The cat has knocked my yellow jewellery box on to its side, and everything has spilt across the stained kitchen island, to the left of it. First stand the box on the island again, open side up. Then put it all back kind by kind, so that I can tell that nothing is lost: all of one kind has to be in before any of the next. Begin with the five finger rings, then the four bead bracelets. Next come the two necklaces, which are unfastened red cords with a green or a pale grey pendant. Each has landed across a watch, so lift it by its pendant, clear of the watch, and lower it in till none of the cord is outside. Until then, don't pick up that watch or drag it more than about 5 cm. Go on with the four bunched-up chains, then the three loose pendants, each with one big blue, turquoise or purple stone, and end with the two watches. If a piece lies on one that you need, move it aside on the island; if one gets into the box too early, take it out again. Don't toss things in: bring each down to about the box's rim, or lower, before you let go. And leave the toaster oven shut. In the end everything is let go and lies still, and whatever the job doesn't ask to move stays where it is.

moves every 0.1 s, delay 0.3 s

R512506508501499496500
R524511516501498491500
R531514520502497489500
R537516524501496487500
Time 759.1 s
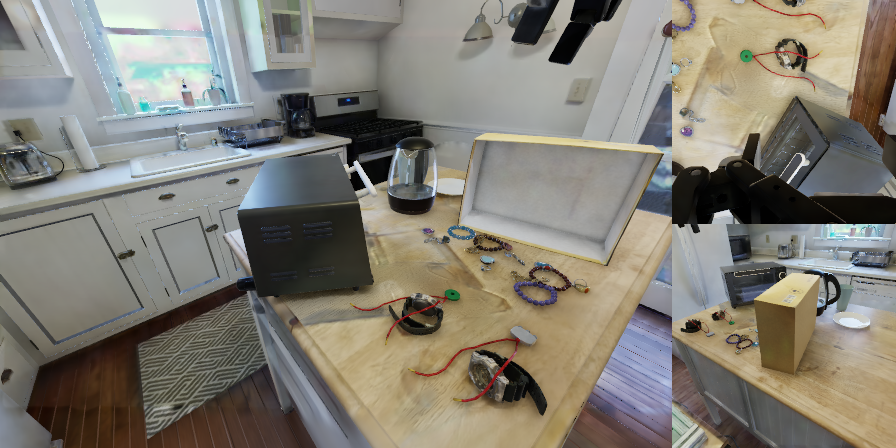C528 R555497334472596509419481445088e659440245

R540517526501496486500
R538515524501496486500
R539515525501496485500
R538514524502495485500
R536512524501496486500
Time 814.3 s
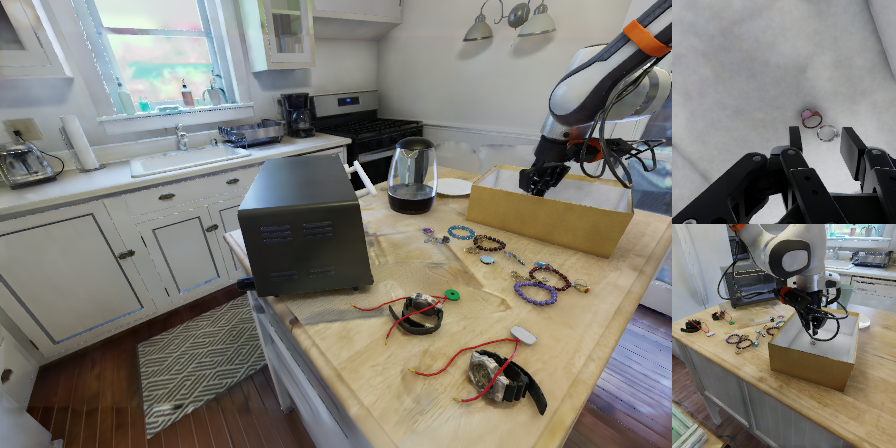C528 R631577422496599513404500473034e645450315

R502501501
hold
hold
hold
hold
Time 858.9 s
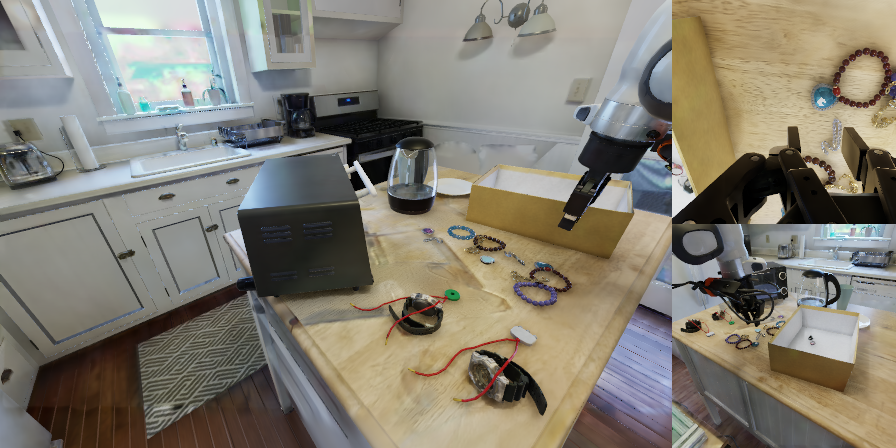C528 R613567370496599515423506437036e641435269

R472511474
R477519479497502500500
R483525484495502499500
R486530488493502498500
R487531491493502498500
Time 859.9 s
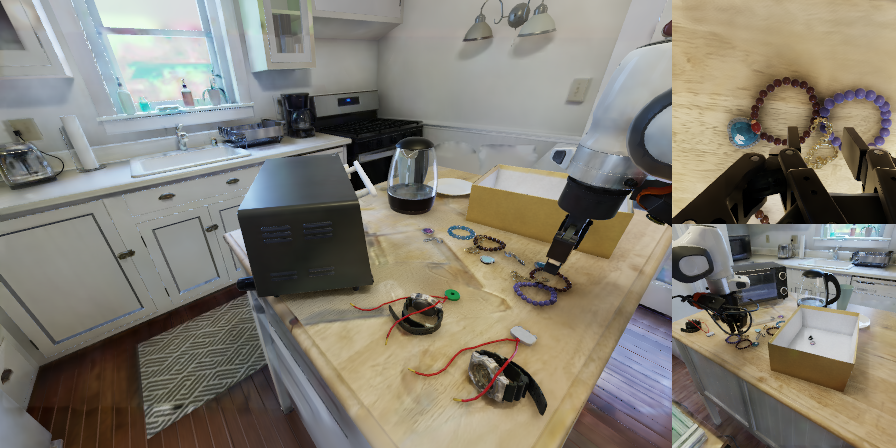C528 R601583355496600507424502435036e636435277

R493511503496502498500
R494510502496502498500
R495508502497502498500
R495506502497502498500
R495505502498502498500
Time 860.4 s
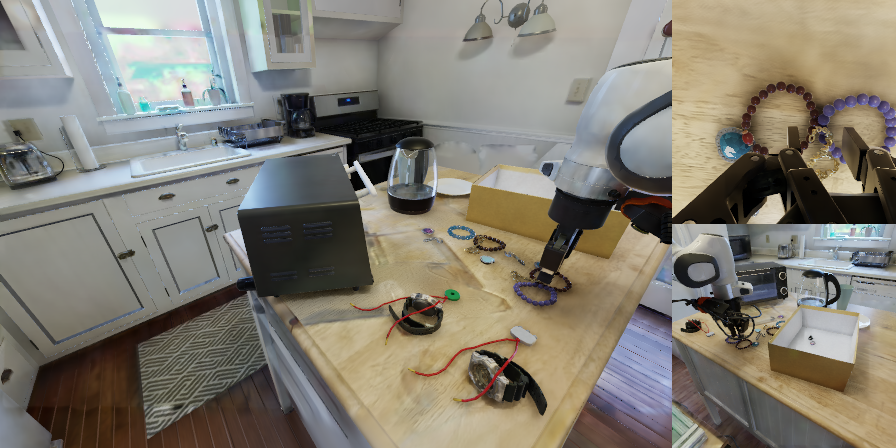C528 R600587356497600503424500435036e634437283

R496504502498502498500
R496503501498502498500
R496502501498502498500
R496501501499502498500
R497500501499502498500
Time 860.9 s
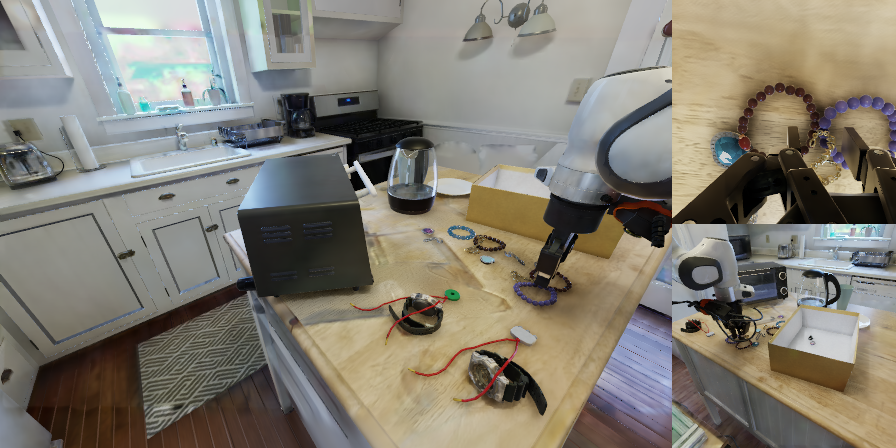C528 R599589356498600501424499435036e633437286

R497500501
R497500501
R497500501
hold
hold
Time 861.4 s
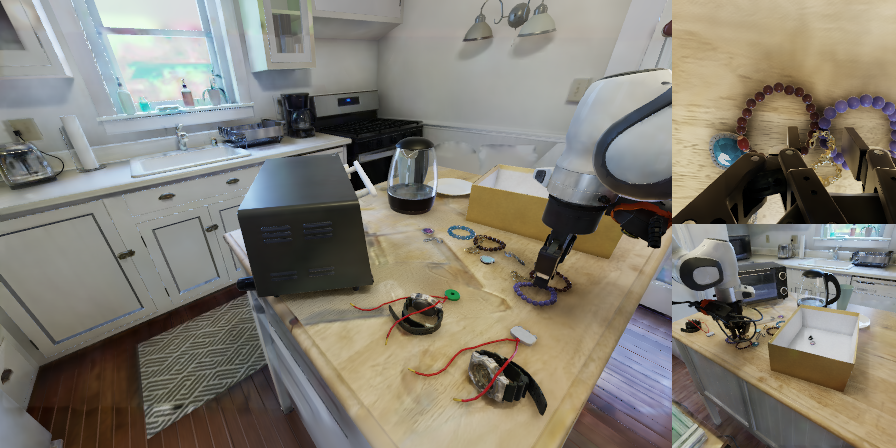C528 R599590356498600501423499436036e632438287

R502500500
R503500500
R503499500
hold
hold
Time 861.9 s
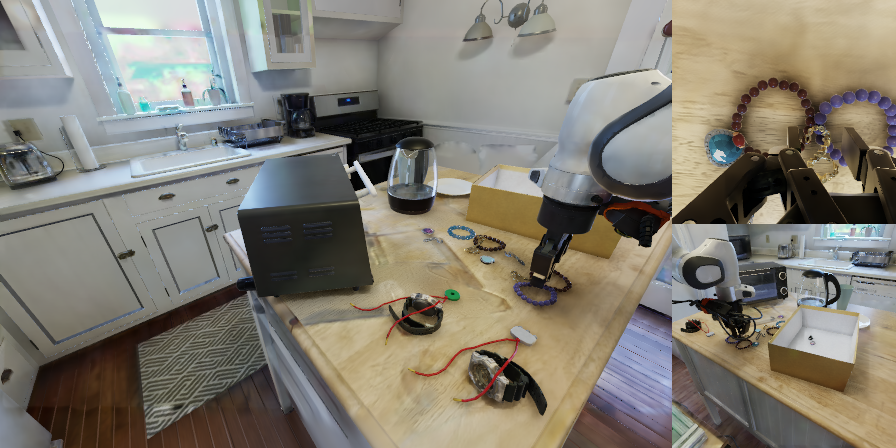C528 R598590356500600500423500436036e632438288

hold
R500499499500499500464
R500499500500499500464
R500499500500500500467
R500499500500500500477
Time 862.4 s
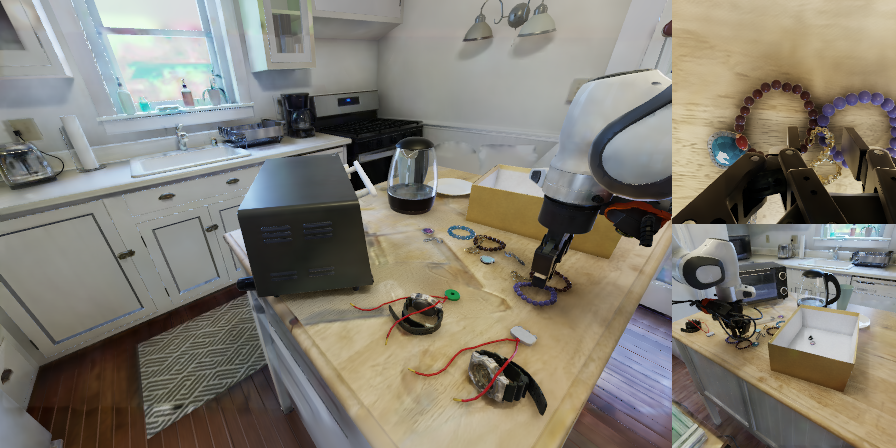C528 R598590356500600500423500437035e632438288

R500499500500500500485
R500499500500500500485
R500499500500500500485
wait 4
R500483500505500502490
R500467501509500504490
R500469499508500504490
R502477495506500503490
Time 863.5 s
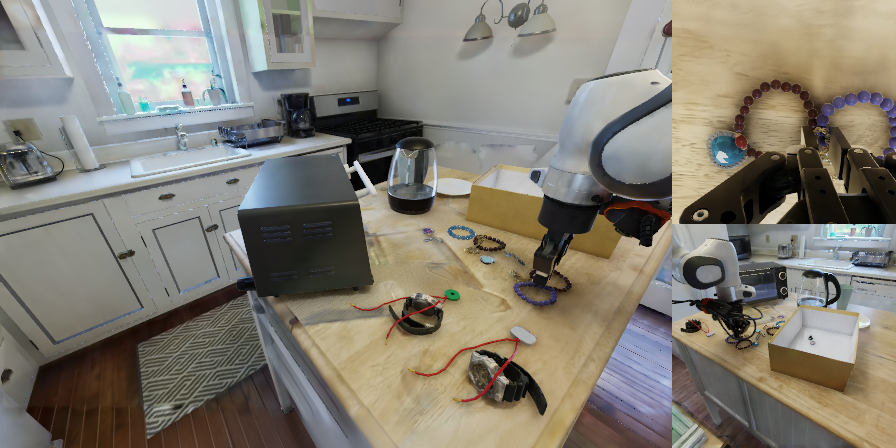C528 R598589356500600500423500436015e632438287

R502489492503500502490
R502497492
R501501494
R501502495
R500501497
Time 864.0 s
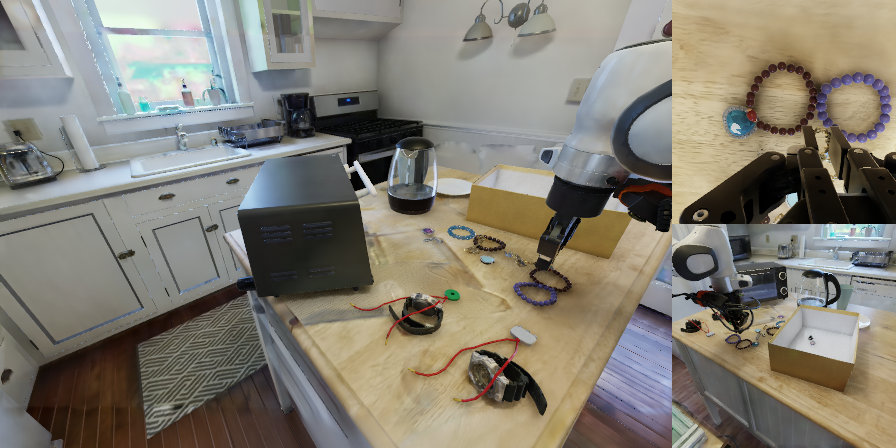C528 R598581358497600507423503436015e635436278

hold
hold
hold
hold
hold
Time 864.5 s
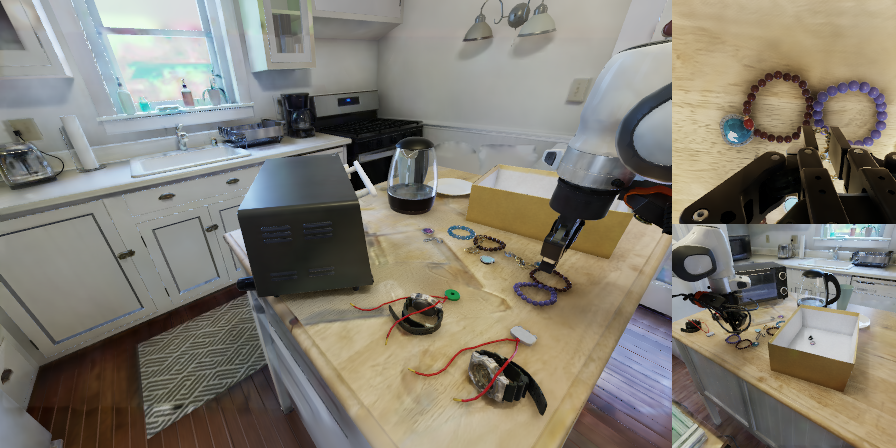C528 R599582356497600506423502437015e636435277

hold
hold
hold
R486501504
R471501507500500501490
